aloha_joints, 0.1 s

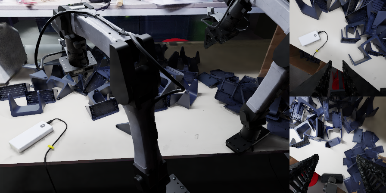R joints -13 78 99 -84 -7 -12, 280 -269 316, 46 2 -89, 2 -100 -1, 94. L joints 9 101 111 -78 5 8, 389 277 263, 37 -3 -93, -1 -100 3, 29. Camera -252 432 616, 69 -46 -57, -55 -83 0
[0.155, 1.768, 1.931, -1.360, 0.096, 0.140, 0.31, -0.220, 1.357, 1.724, -1.466, -0.115, -0.216, 1.00]

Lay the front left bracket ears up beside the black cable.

[0.103, 1.989, 2.070, -1.270, 0.060, 0.098, 0.30, -0.220, 1.357, 1.724, -1.466, -0.115, -0.216, 1.00]
